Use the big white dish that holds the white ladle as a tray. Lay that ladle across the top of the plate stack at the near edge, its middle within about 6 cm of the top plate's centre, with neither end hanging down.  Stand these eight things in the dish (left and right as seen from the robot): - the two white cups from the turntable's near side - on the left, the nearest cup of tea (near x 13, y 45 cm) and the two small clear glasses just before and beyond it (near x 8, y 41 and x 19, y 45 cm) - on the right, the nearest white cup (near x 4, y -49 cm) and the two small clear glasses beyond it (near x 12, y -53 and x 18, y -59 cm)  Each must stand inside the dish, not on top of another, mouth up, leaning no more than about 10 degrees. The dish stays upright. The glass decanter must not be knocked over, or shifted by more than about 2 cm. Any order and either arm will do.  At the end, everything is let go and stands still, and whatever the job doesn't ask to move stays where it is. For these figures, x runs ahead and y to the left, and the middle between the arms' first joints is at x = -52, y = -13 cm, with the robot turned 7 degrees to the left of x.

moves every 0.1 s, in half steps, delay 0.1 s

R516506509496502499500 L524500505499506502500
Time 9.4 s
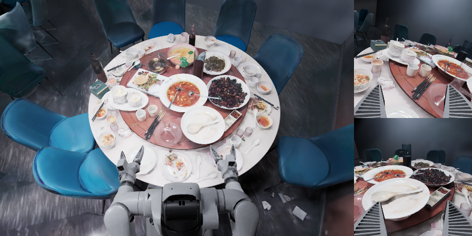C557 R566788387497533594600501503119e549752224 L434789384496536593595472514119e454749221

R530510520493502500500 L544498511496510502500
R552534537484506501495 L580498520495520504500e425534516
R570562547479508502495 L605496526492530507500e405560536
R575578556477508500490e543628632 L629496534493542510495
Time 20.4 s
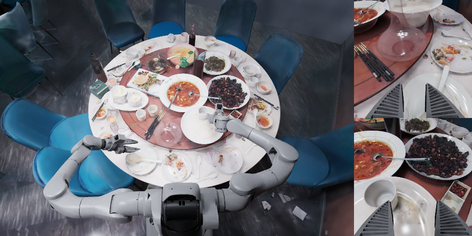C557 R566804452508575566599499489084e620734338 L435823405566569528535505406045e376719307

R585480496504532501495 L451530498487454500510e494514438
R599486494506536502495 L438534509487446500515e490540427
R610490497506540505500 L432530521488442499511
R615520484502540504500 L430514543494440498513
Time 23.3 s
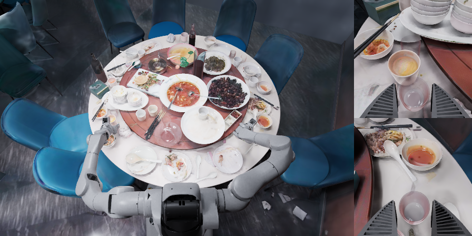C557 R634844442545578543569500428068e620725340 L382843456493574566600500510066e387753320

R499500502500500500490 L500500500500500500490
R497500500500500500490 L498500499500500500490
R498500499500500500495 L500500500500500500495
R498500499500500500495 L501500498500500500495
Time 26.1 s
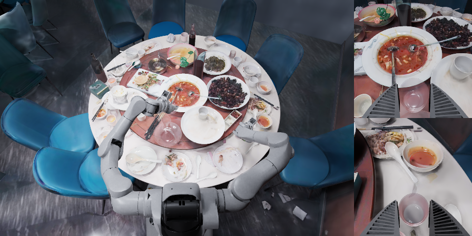C557 R634843443545578543569501428060e619722343 L498787460534575557586500449060e412735361

L639498494501514498500
L637510488501514498500
L605512486501510498500e550480523
L574510488501506498500e531478516
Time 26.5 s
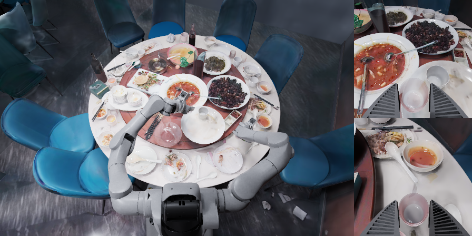C557 R634843443545578543569501428060e619722343 L524789459539575553580500440060e426731368

L533496502
L513494502
L502496501
hold
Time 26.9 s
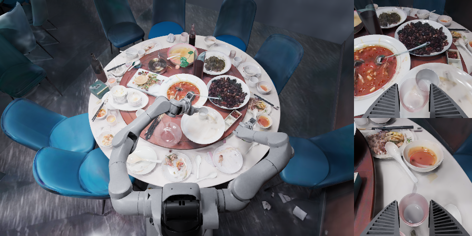C557 R634843443545578543569500428060e619722343 L531790458541575553579500439060e429729369

hold
L502522501
L504546501
L502574497
L500586497
L498572496
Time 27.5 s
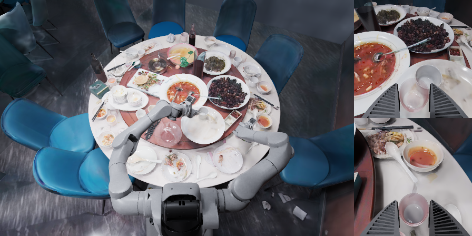C557 R634843443545578543569501428060e619722343 L532800458541574554579501439060e429733369

L497552498
L497534500
L498524499
L498512499500500500514
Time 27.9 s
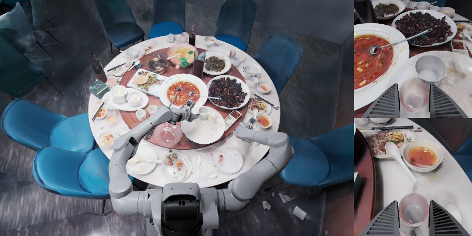C557 R634843443545578543569501428060e619722343 L532809458541574553579500439060e429736367

L498508499500500500509
L497504500500500500505
L498504499
L498504499
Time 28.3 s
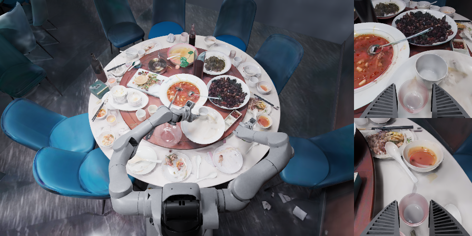C557 R634843443545578543569501428060e619722343 L532810458541574553579500439069e429737367

L498504499
R503474500 L496478495
R503448500500498500500 L494452491
R499404512502486501500 L474428498499498502500
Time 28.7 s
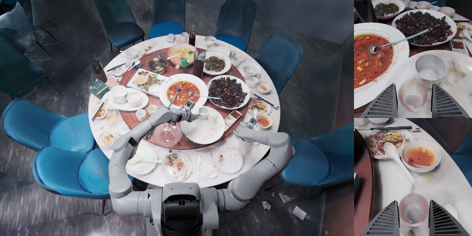C557 R634841442545579543569500428060e620720341 L531807457541574553579500439069e428736367

R498372519502476501500 L455416504499496502500
R482350527504466501500 L420424517499492502509
R465344534504458501500 L392440527498492503509e439448492
R437352538503450502500 L368466536499490504515e430446483
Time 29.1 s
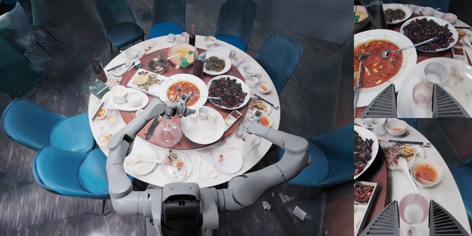C557 R633819443536579550582499443060e626710330 L521793458539575553581499442074e422731367

R419358542506442502500 L356478545500490503511
R402380537504438501500 L355502544498490503513
R392398534503438502500 L355516544498490503508
R380424530503438500500e495480514 L360532540498490503506
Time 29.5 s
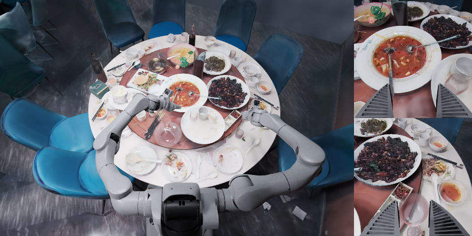C557 R615796449511579560598501481060e629704322 L494791466535576554585500447090e409723362

R374440528502438497500e490478530 L362546537498490503500
R364474518498442499500 L370562533497490500500
R363496512498448499500 L377572530497492500500
R367510510500456497500 L396588522497492500500
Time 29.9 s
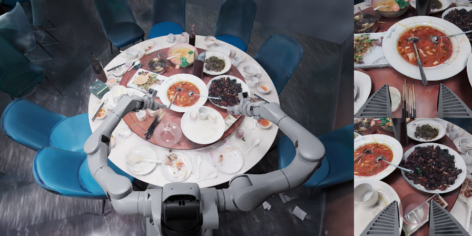C557 R587786454484578560597502524060e627698327 L468801473531578555587500451094e402722357

R373520510502462497500 L411592518499492502500
R402524504501474498500e482510541 L442580507
R427524500500482500500e487518530 L464562501
R466522495498492499500 L484532501
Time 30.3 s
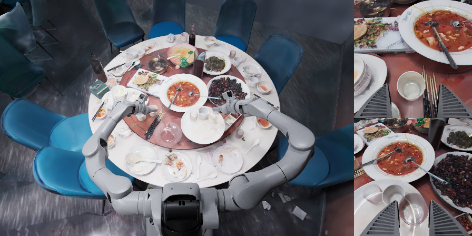C557 R565788456471578556589501545060e623696336 L453818476528578555589501455094e400725356

R487508498 L493512500
R494494505
R494494505
R494494505
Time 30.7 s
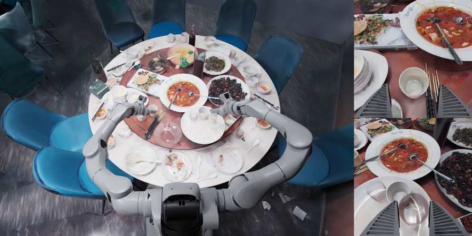C557 R563791455471579554589501547060e622697338 L452820476528579555589500455094e400726355

R494492505
R496496502
hold
hold
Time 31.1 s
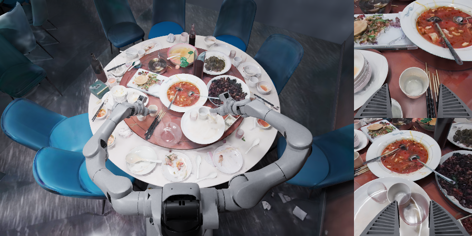C557 R562790455470578554588501547060e622698338 L452820476528579555589500455094e401726356

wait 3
R500524500 L507516510
R500548500 L513532522
R501574498 L520540527
R502590497 L522538531
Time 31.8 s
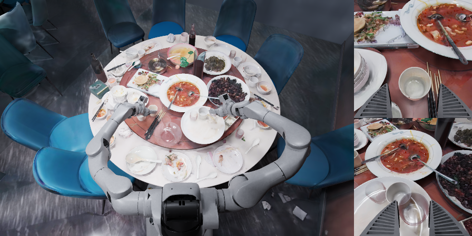C557 R561795456470578555588501547060e622700339 L452825479527579555589500455094e404727358

R508580493 L518528526
R506562492e499534504 L516516519
R506540495e500526503 L509508512500500500495
R508530493 L507504508500500500495
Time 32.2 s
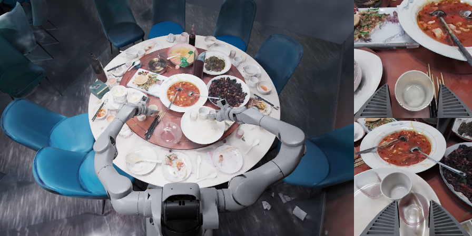C557 R561808456470578555588501548060e621705341 L455831483527579555589500455093e411729362

R510518497498502499514 L504500505500500500490
R507508500498500499509 L503498502500500500490
R506504499500500500505 L502498501500500500490
R504506498 L500498503500500500490
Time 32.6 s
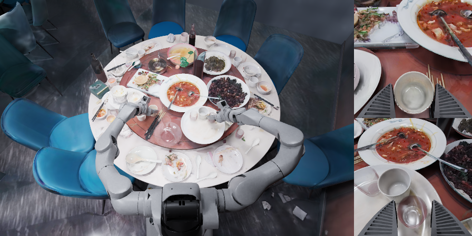C557 R561810456470578555588501547069e621707341 L456832484528579555589500455079e412729363

R502506497 L500498503500500500495
R504506495 L500498500500500500495
R506480492 L500474500500500500495
R508456489 L500452500500500500505
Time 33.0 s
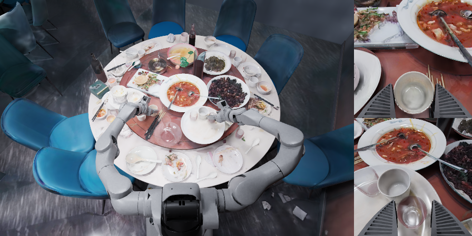C557 R562810455470578555588501547069e622706340 L456831484528579555589500455079e412728363

R519436484500510500500 L514416495
R533432480500518500500 L528394486
R560454467500526500500 L552388471e474490485
R582478457502532501500e532536421 L566394459e482500487
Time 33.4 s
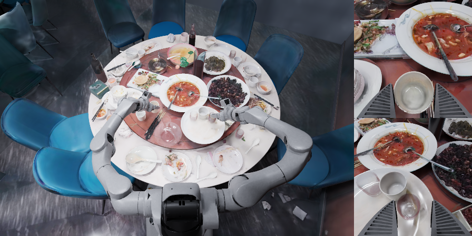C557 R567800452476579557592500539069e625705333 L460813482527578556590500456079e408724361

R600512447500536503500e530560410 L586420439
R608534443500538503500 L591424438
R601552448499534502505 L597428438
R587554458500528503505 L601434436
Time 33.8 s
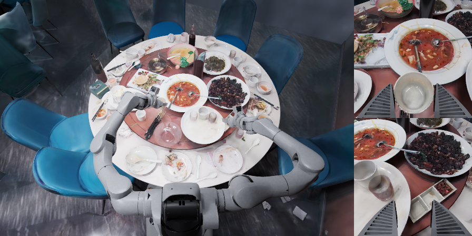C557 R588805440491579560599500515069e630714317 L476794472527578556590500456079e407725361

R585550474506528502500 L608440433e527490518
R598540493510532500500 L609442434e524470521
R588544506510528500500 L597432448
R574580485504524501500 L600438447
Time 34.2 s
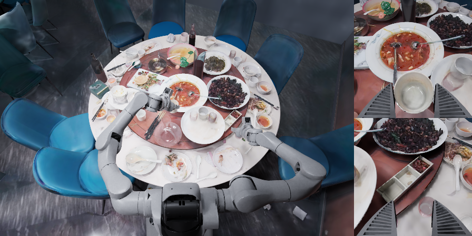C557 R606819433503579561600500495072e630717309 L498783458527580553589500455079e413721364

R550580477502516501500 L598442449506496499500e522350514
R528558486500510500500 L596432455508494499500e540348510
R512530494 L586446465508498496500
R503516492e498514496 L577476468507500498500
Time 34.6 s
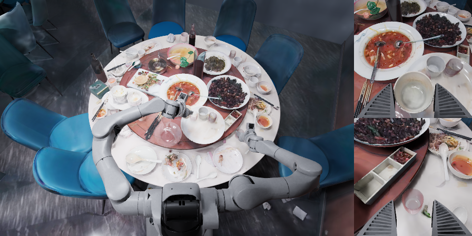C557 R615832430509578562599501485072e630718309 L517778445526580554590500456079e419700368

Re498518489 L542534474e530478507
R502508491 L520552493
R500506493 L506556502
L504558495
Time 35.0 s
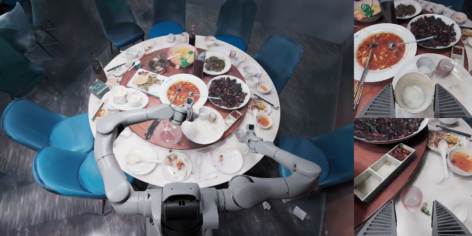C557 R615833430509578561599501484072e630720309 L525784441526579556590501456079e424695369

L504534495e507494500
L504512495e506482499
L506486505
L504494501
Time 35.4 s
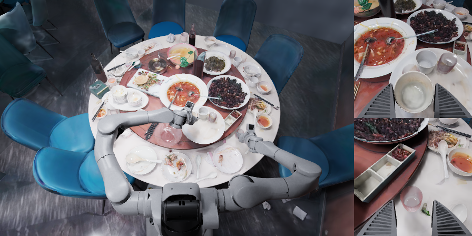C557 R615833430509578561599501484072e630720309 L524790441526579555590501456079e425697370

L503496500
L503496500
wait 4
R499514514500494500500 L501524498
R500530527500486500500 L501548496
R506546529498490499500 L499578494
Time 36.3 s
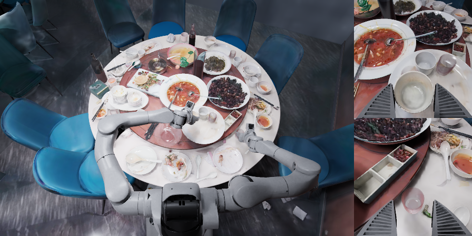C557 R614834432507578562599501488072e630719311 L525792441527579556590500456079e426698370

R507554528498496499500 L499590494e516530509
R503544520e490510543 L498576496e517516508
R502536507 L500546503
R503526500497500500495 L499526504
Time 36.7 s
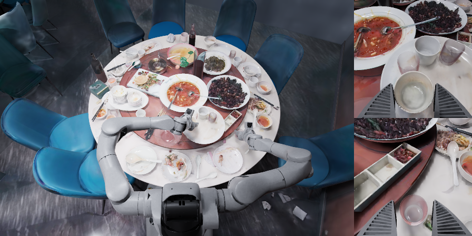C557 R615841439505578563600500491072e629718322 L525807440527579555590500456079e428703371

R503516502499500502495 L498526499
R501506506500500500490 L498516499500500500514
R500502503500500500490 L497510500500500500509e504490501
R500500503500502500490 L496506499500500500505e504488501
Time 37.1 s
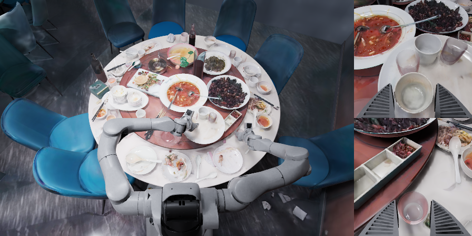C557 R615844439505579562600500492061e628719324 L525810440527579555590500456085e429704372

R502500501500502500490
R500500503502500501495
R500500503502500501495 L497504498
R503478500500500500495 L495480496
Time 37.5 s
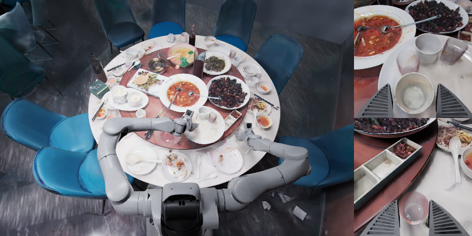C557 R615843439505578562600500492058e628719323 L526810441527578556590500456088e429702371

R503456500500500500505 L493458492
R497420498500498500500 L484420501502496501500
R495392496500494500500 L474396508503492500500
R479370502503492502500 L449394524506488499500
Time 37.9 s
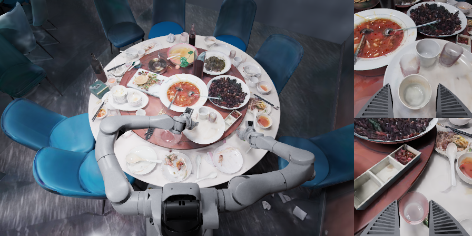C557 R615834437504579561600500493058e630717318 L524800439526579555591499458088e426697370

R465364504506492502500e502492447 L426406535507484500500e461428468
R442362511506488502500 L401428546506480499500e455436464
R428344523509484502500 L388432559510478497500
R413362520509482502500 L376464559507478498506
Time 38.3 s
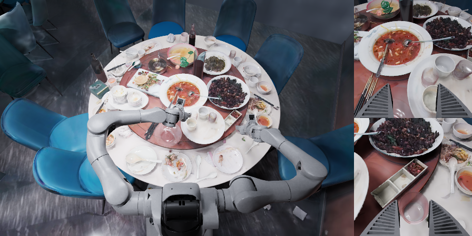C557 R607811435500580560600500500058e630715309 L508783446520577561595500469088e418686364

R405396504506482502500 L370488557506478499506
R390422503503482502500 L369508552506478499505
R382436507500482500500 L370522550506480499500
R388478506500484497500 L373540542506480499500
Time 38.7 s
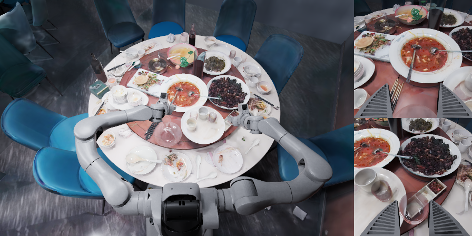C557 R587789438491578562599502512058e630708313 L483782457511574566599500483093e407687358

R394512505497486498500e485460566 L374552538506480499500
R418526503497490498500e485480556 L382566531504482498500e468532483
R445542496496494499500 L384574525503482500500e472538487
R472528494 L393582520503484500500
